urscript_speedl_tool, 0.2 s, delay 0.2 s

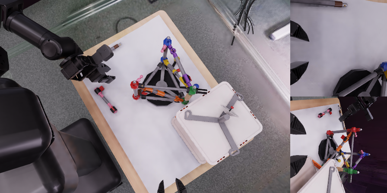R 81 830 -80, -11 45 88, 99 -1 12, 40. L -158 1018 365, 39 90 20, 51 -3 -86, 39. Camera 1102, 0 97 25, 100 0 0

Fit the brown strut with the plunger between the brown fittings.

speedl(in_tool([0.000, 0.000, 0.000, 0.00, 0.00, 0.00]), a=5) # right
rq_move(146) # right
speedl(in_tool([-0.011, -0.140, 0.022, 0.05, -0.45, -0.05]), a=5) # left
rq_move(135) # left
